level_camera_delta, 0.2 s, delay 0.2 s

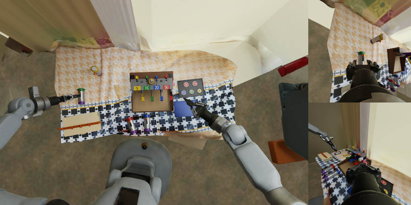R 160 896 115, -70 34 63, 67 0 74, 0. L -474 1031 149, 46 83 31, 86 -50 7, 52. Camera 1082, 0 99 11, 100 0 0

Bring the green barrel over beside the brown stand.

R500500500500500500500 L501502498500500500501
